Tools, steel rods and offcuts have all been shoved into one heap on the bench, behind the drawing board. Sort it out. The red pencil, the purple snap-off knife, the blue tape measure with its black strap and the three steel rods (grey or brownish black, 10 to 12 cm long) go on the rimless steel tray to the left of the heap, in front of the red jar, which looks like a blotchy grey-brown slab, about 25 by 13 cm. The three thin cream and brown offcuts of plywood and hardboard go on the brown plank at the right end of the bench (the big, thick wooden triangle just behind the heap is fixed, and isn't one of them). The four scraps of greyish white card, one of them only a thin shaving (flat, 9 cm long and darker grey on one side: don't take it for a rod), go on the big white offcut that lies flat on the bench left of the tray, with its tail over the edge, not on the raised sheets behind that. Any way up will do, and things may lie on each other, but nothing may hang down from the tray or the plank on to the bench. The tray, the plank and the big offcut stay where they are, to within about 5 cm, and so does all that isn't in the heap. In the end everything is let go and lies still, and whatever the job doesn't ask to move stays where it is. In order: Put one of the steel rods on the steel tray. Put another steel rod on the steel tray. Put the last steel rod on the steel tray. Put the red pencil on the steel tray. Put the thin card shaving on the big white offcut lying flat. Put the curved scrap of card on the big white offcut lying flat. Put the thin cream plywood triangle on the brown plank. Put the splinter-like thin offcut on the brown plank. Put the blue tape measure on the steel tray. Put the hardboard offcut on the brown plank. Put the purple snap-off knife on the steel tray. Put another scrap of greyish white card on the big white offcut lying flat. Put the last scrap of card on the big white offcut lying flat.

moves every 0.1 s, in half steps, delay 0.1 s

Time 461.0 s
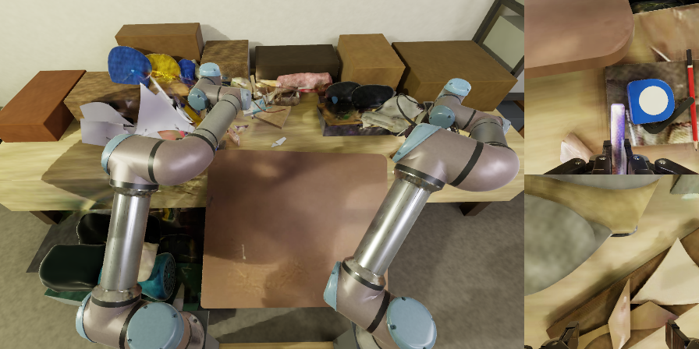C551 R674710467500599510600500501088 L449705484500600500401500516013

L272488438500486500490
L303490439500488500490
L373494456500492500490
L421496471
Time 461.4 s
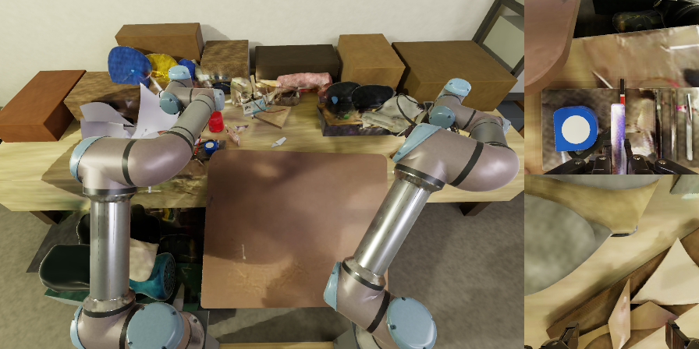C551 R674710467500599510600500501088 L422703477500600500401500510014

L456496484
L477498491
L488498496
L494498497
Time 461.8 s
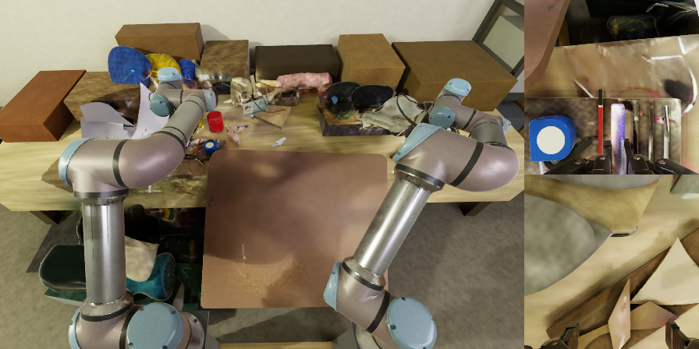C551 R674710467500599510600500501088 L415703475500600500400500509014

L496498499
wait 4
L498512500
L498524500
L498534500
L498546498
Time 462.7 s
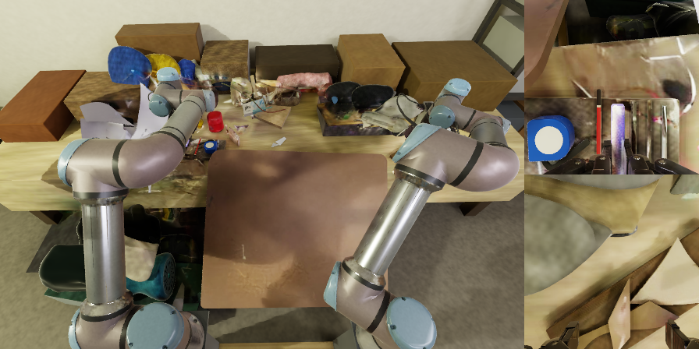C551 R674710467500599510600500501088 L414703475500600500400500509014

L500546498
L500548498
L500548498
L500552498
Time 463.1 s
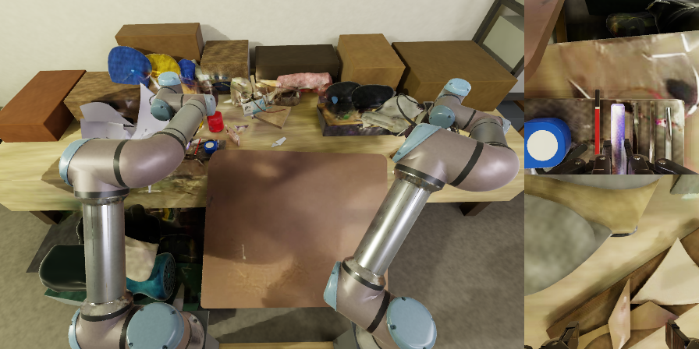C551 R674710467500599510600500501088 L414708475500600500400500509014

L500552498
L500548498
L500542498
L500538498
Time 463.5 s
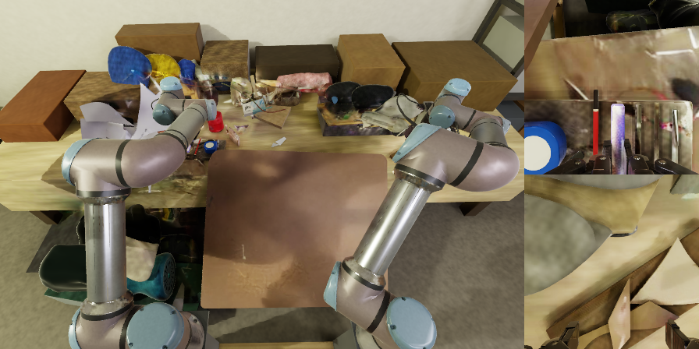C551 R674710467500599510600500501088 L414713475500600500400500509014

L500530498
L500526498
L500520498498500500514
L500514498498500500511
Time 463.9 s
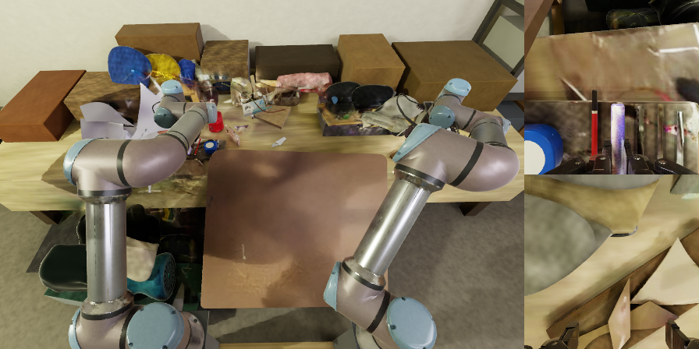C551 R674710467500599510600500501088 L414716475500600500400500509014

L500510498500500500511
L500508498500500500511
L500506498500500500510
L500506498
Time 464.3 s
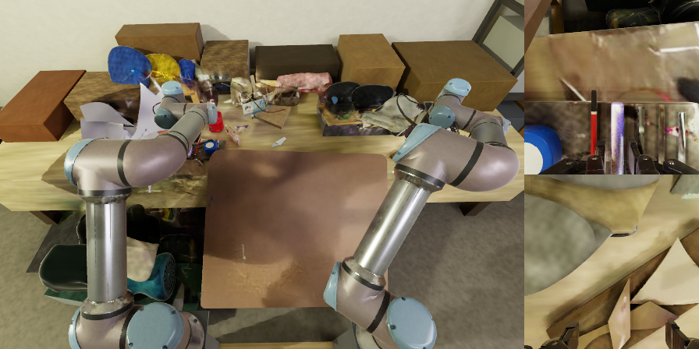C551 R674710467500599510600500501088 L414717475500600500400500509025

L500504500
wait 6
L500490498
L500478498
L500466500
L502454500
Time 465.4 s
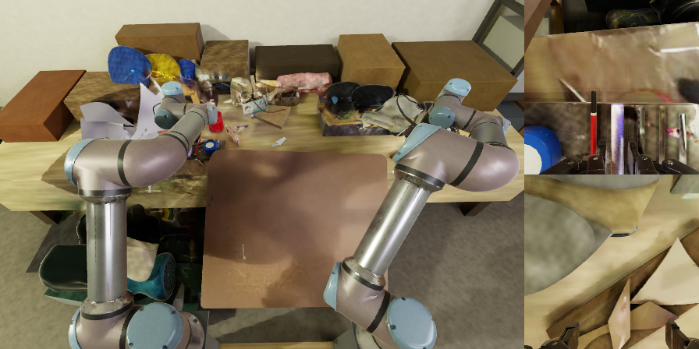C551 R674710467500599510600500501088 L414718475500600500400500509024

L502446502500500500540
L502444500500500500540
L502456500500500500540
L500466500502500500540
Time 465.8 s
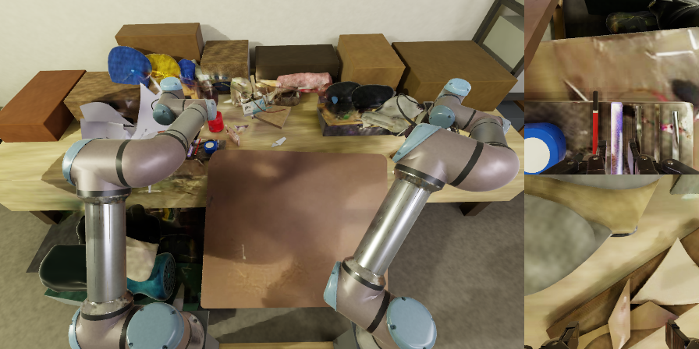C551 R674710467500599510600500501088 L414713475500600499400500509024

L500478500502500500540
L500486500502500500540
L502490500502500500527
L502492500500500500524
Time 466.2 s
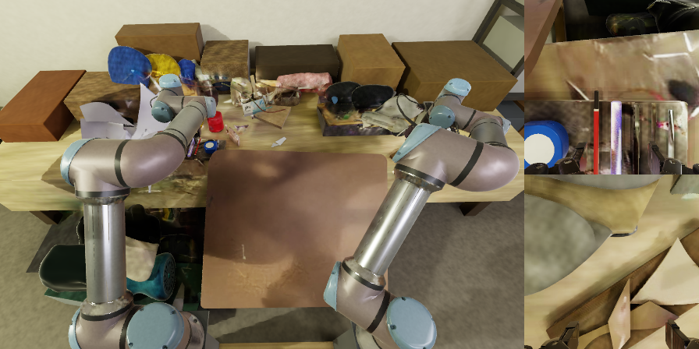C551 R674710467500599510600500501088 L414710475500600500400500509067

L502494500500500500519
L502494500500500500507
L502494500
L502496500
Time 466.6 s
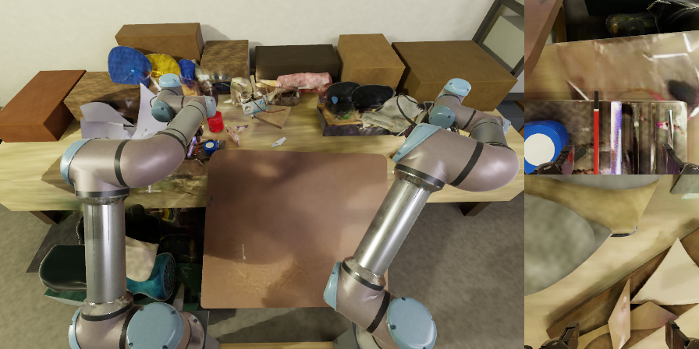C551 R674710467500599510600500501088 L414709475500600499400500509087

hold
hold
hold
hold
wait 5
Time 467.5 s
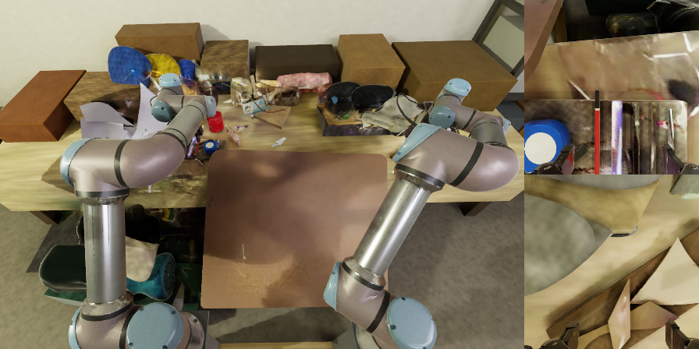C551 R674710467500599510600500501088 L414709475500600500400500509087

hold
L526502516502506500500
L598504550506520499500
L709506593513540496500
L696508587511538495500
L798512608515554494500
L737510579511544495500
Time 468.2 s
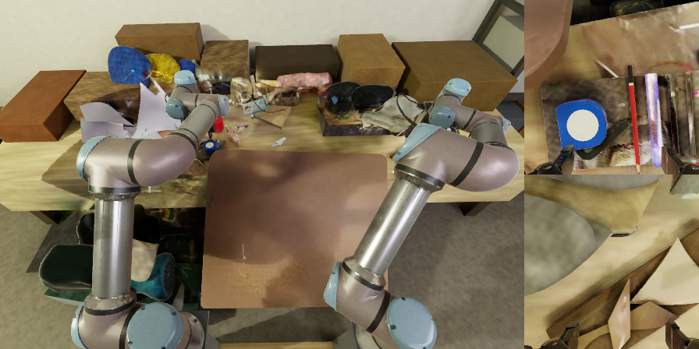C551 R674710467500599510600500501088 L432709483501600503402500521087

L830514584515558492500
L761512558513546494500
L697510539509534495500
L768514531513546494500
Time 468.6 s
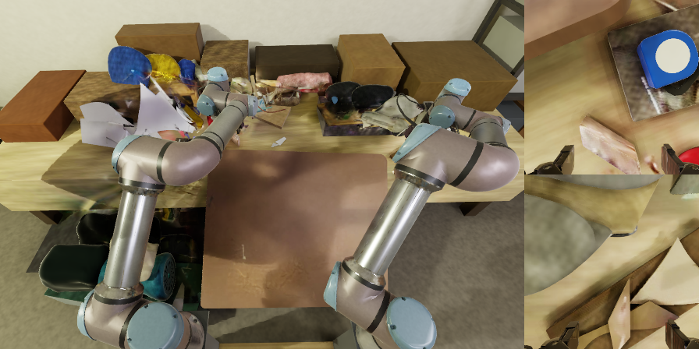C551 R674710467500599510600500501088 L465710493505600509409501540087

L709512521511536495500
L791514512513550494500
L729512505511540495500
L757514493511544493500
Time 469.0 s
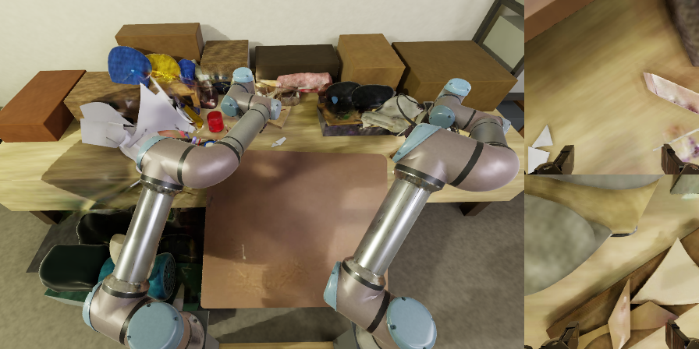C551 R674710467500599510600500501088 L493711496509599512417501555087

L722514484509538493500
L666512484507528495500
L609510489505518497500
L559506494502510498500
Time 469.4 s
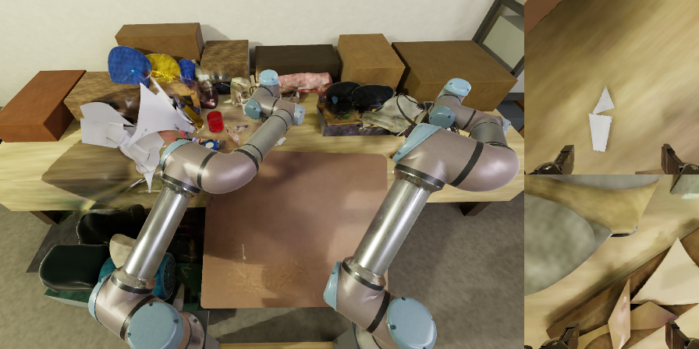C551 R674710467500599510600500501088 L519712494514598514426500567087

L529506498
L514504500
L506506499
L504506499
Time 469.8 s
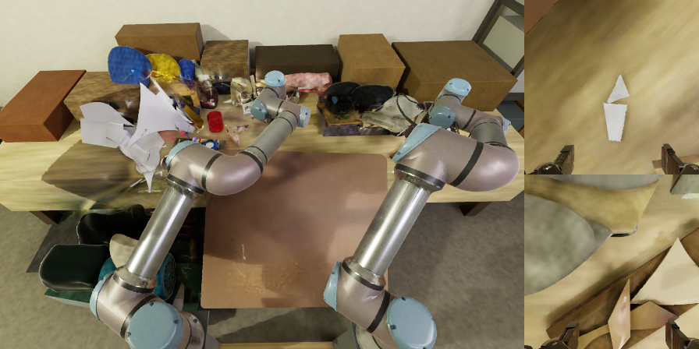C551 R674710467500599510600500501088 L525712494515598515428500570087

L502506500
L502504500
L500504500
L500504500
L500504500
L500504500
L500504500
L500504500
L500504500
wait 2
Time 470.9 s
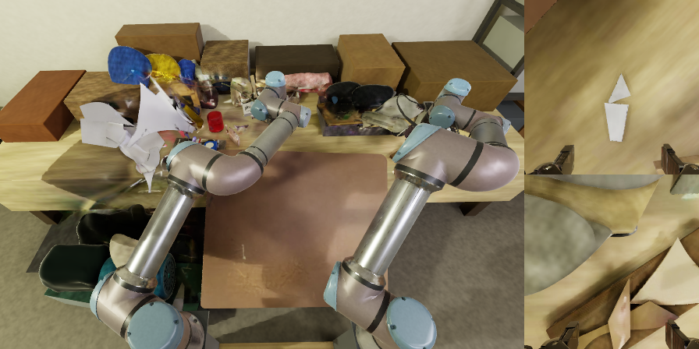C551 R674710467500599510600500501088 L525713494514598515428500570088

hold
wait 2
L498510500495496503460
L496522499491494509460
L496534497488490513460
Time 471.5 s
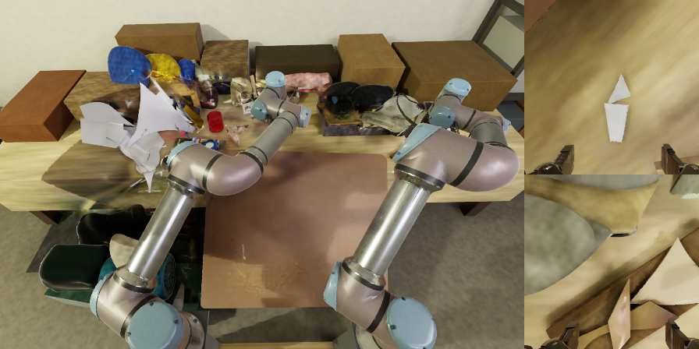C551 R674710467500599510600500501088 L525713494514598514428500570087

L494540497486488514490
L496546497488490513463
L498548500491494509477
L500548500495496505491
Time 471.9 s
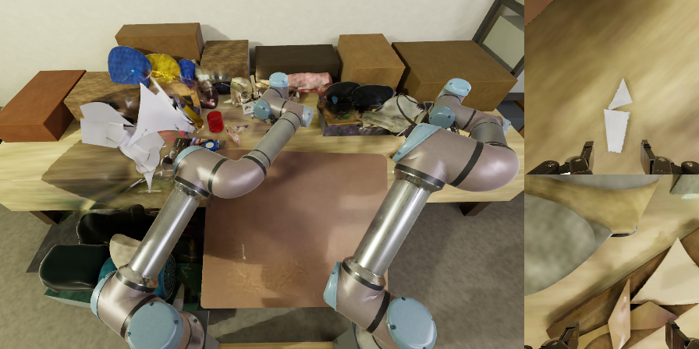C551 R674710467500599510600500501088 L524718494509599509425500567049

L502546500497498504494
L502542500
L502536500
L500530500
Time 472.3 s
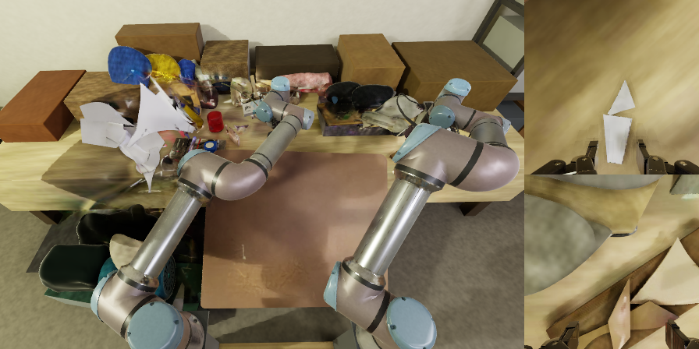C551 R674710467500599510600500501088 L524723494507599508425500566042

L500526500
L500520500
L500516500
L500512500
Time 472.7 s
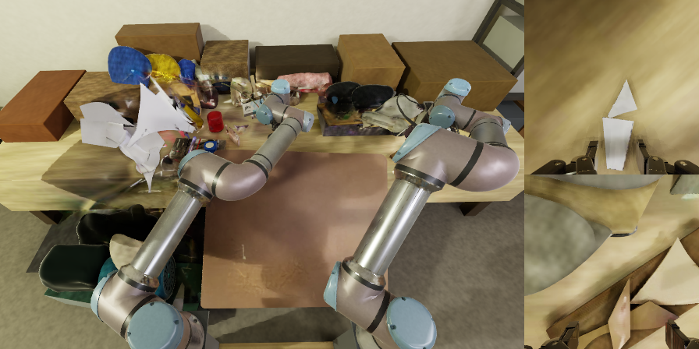C551 R674710467500599510600500501088 L524726494507599508425500566042

L500508500
L500506498500500500460
L500504498500500500460
L500502498500500500460
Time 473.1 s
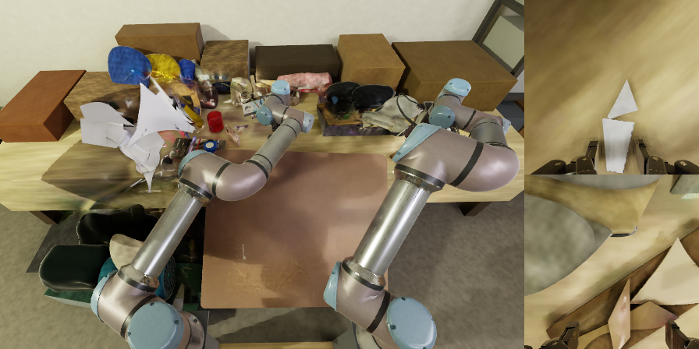C551 R674710467500599510600500501088 L524727494507599508425500566042

hold
L498502498500500500467
L496502497498500500475
L496502497498500500475
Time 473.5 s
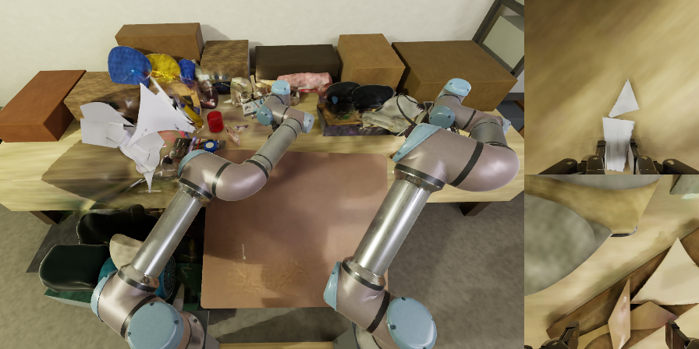C551 R674710467500599510600500501088 L525726494507599508425500566025

L496502497498500500475
L496502499
hold
hold
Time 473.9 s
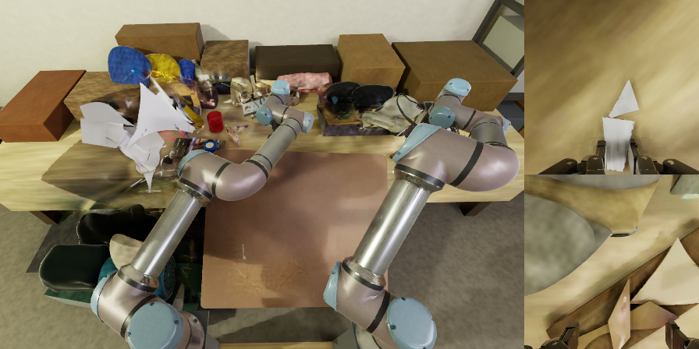C551 R674710467500599510600500501088 L525726494507599508425500566025

hold
L497492495
L495482489
L492470485
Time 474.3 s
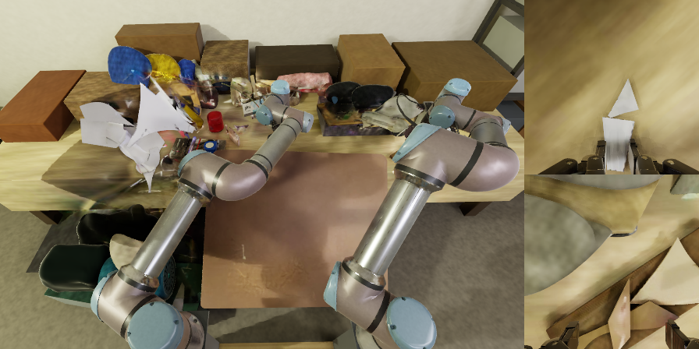C551 R674710467500599510600500501088 L525726494507599508425500566025

L493460481
L493450481
L493450481
L493450479
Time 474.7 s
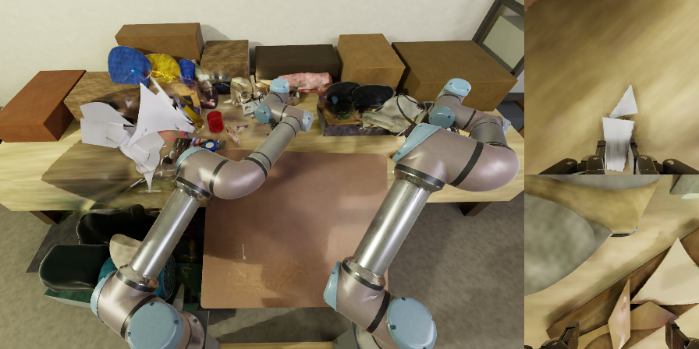C551 R674710467500599510600500501088 L523723492507600507425501566025

L494456483
L495458479
L493458477
L492458473
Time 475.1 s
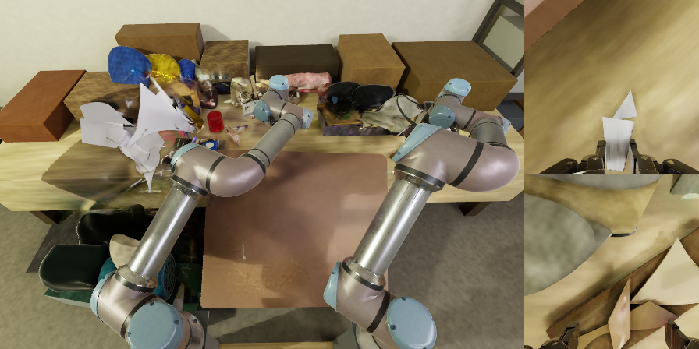C551 R674710467500599510600500501088 L522718490507600507425501566025

L492458471
L490456470
L490456468
L490456468
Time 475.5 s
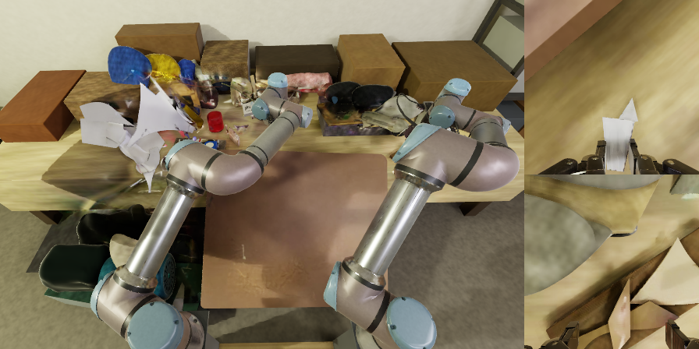C551 R674710467500599510600500501088 L521715487507600507425501566025

L490460470
L493470479
L496478485
L499486492
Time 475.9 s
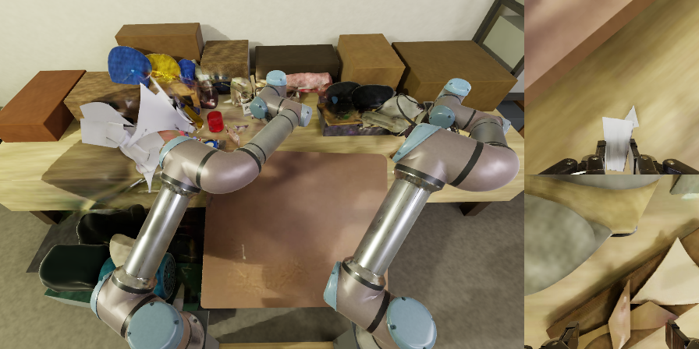C551 R674710467500599510600500501088 L520710483507600507425501566025

L501490496
L503492496
L502492498
L502494498
L502494498
L502494498
L502494498
L502494498
L500494500
L500496500
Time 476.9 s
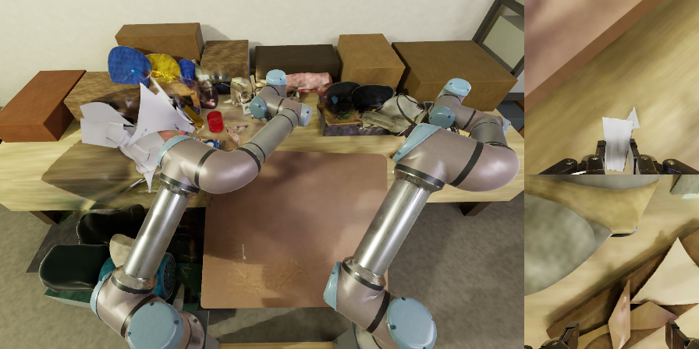C551 R674710467500599510600500501088 L520709482507599507425501566025

hold
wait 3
L475500509500494500490
L403502529500476500490
L295506555500450500490
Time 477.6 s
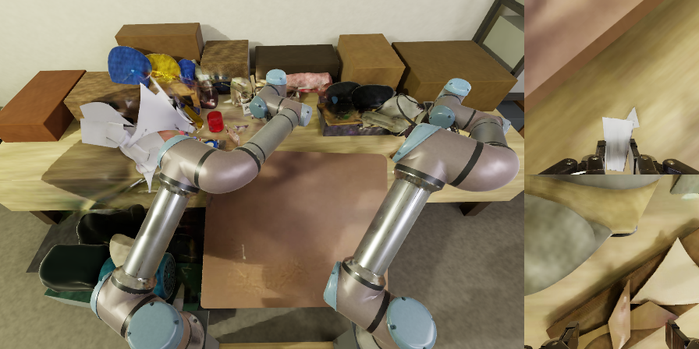C551 R674710467500599510600500501088 L519708483507599507424500565025

L305506552500452500490
L205510562500428502490
L264508544500442502490
L163512543500418502490
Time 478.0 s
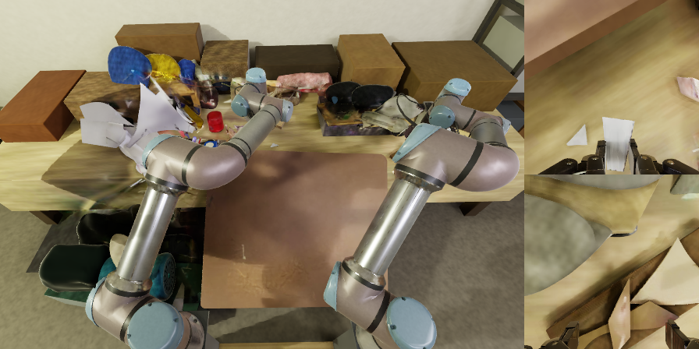C551 R674710467500599510600500501088 L495709489505599509413500548025

L232510528500434500490
L296508516500450500490
L209510502500430500490
L270508497500444500490
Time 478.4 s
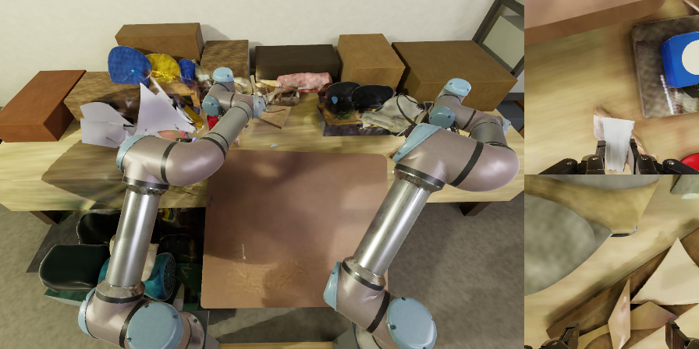C551 R674710467500599510600500501088 L463710493502600510403500523025

L148514474500414500490
L217510473500432500490
L285508475500448500490
L219510447500430500490
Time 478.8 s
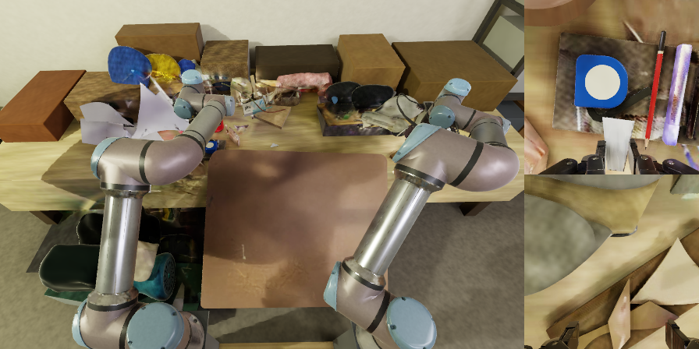C551 R674710467500599510600500501088 L428712492499600510400500494025

L282508454500446500490
L196512418500422500490
L261510431500440500490
L225512404500428500490
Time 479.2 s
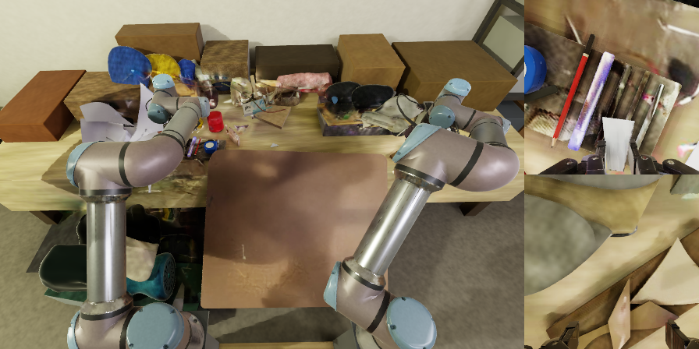C551 R674710467500599510600500501088 L399713486497600509405500469025

L295508423500446500490
L290508411500444500490
L327508420500452500490
L373506438500464500490
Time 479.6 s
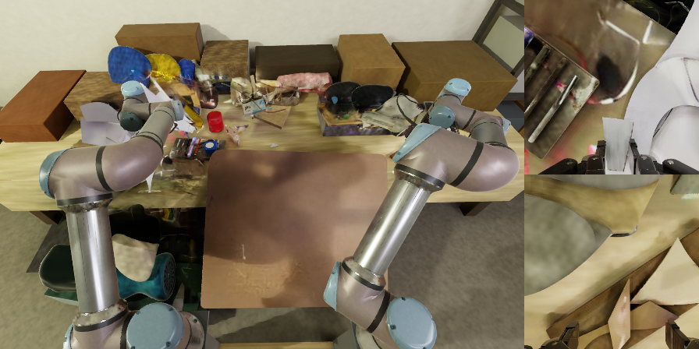C551 R674710467500599510600500501088 L371714476494600508416500446025

L417504458500476500490
L455502478500488500490
L477502489500494500490
L489500494
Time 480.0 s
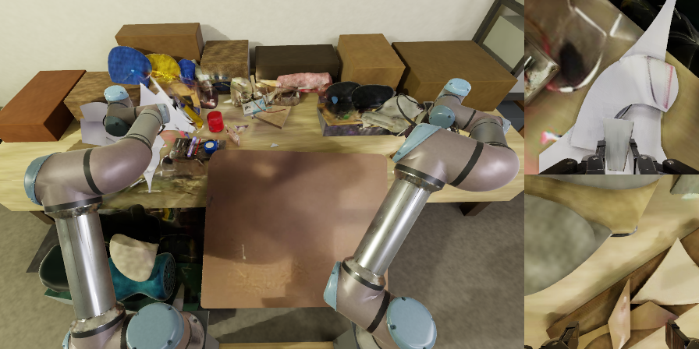C551 R674710467500599510600500501088 L359714470493600508423500436025

L494500497
L496500497
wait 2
L498512500
L498524500
L500536500
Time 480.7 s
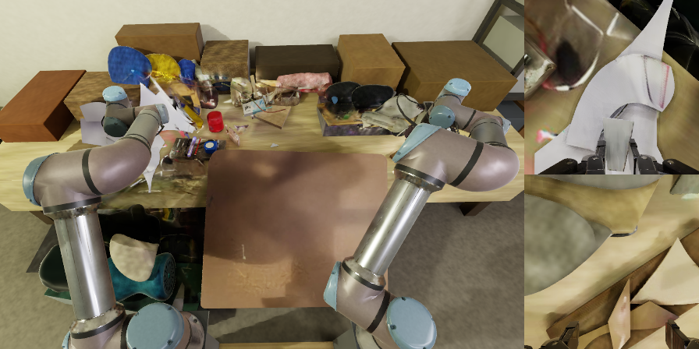C551 R674710467500599510600500501088 L358714470493599508423500436025

L500542500
L500544498
L500540500
L500532500
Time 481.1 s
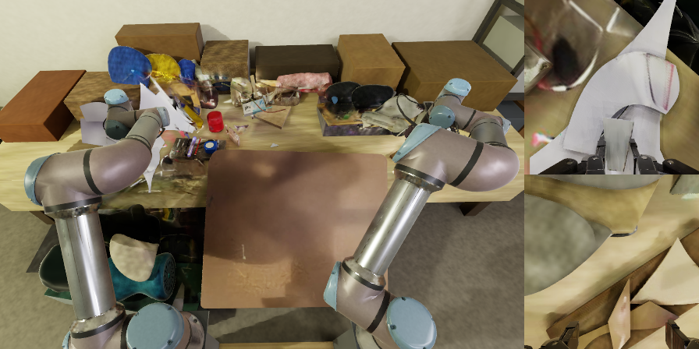C551 R674710467500599510600500501088 L358718470493599508424500436025

L500526500
L500520498500500500514
L500514498500500500511
L500510498500500500511
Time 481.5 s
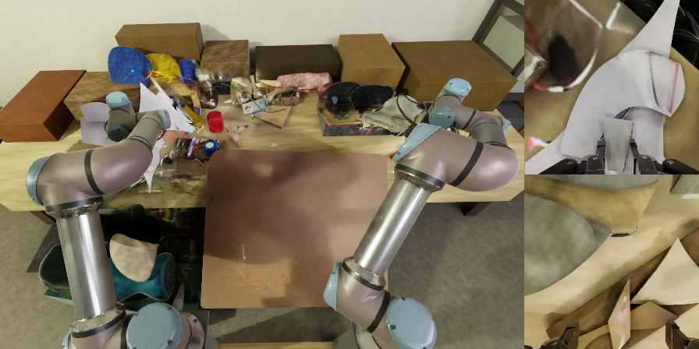C551 R674710467500599510600500501088 L358721470493599508424500436025

L500508498500500500511
L500506500500500500511
L500506500
L500504500
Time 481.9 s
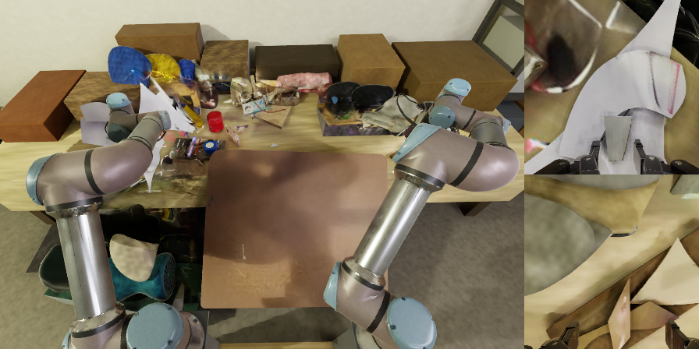C551 R674710467500599510600500501088 L358721470493599508424500436036

L500504500
L500504500
L500504500
L500504500
L500504500
L500504500
L501490496500500500540
L503476494500500500540
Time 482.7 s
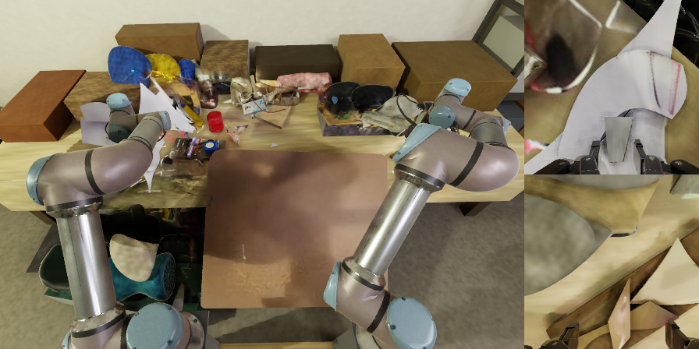C551 R674710467500599510600500501088 L358722470493599508424500436036

L503464492500500500540
L503454490500500500540
L506448489500500500540
L506450489500500500529
